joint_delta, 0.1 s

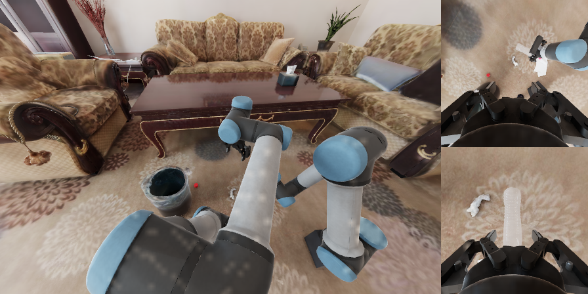R joints -152 -61 139 -182 -91 4, 335 75 88, 23 10 -97, 40 -92 0, 85. L joints -204 -117 116 -90 -89 18, 333 251 458, 3 0 -100, -67 -74 -2, 85. Camera -164 346 972, 74 -3 -68, -3 -100 1

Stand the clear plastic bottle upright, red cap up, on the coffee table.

R507538492470499502500
